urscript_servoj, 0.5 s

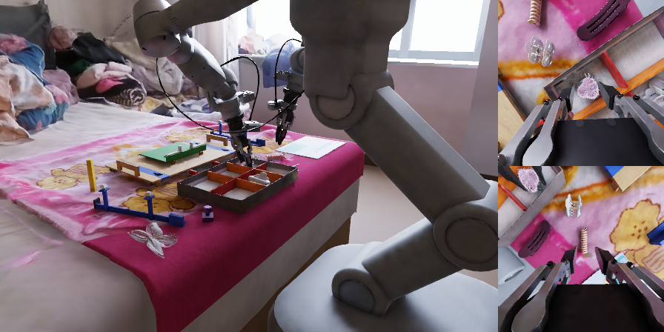R joints -137 -44 49 113 90 -12 10, 340 -213 70, 16 20 -97, 78 -63 0, 37. L joints -1 -65 75 -88 -13 31 46, 339 -27 21, -11 -23 -97, -90 43 0, 45. Camera -461 948 466, 59 -73 -33, -78 -63 0
servoj([-2.3965, -0.7691, 0.8475, 1.9684, 1.5743, -0.2095, 0.1768]) # right
rq_move(162) # right
servoj([-0.0140, -1.1388, 1.3009, -1.5414, -0.2327, 0.5342, 0.8032]) # left
rq_move(142) # left

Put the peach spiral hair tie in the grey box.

rq_move(163) # right
servoj([-0.1039, -1.0823, 1.2666, -1.6681, -0.2646, 0.6017, 0.8697]) # left
rq_move(139) # left
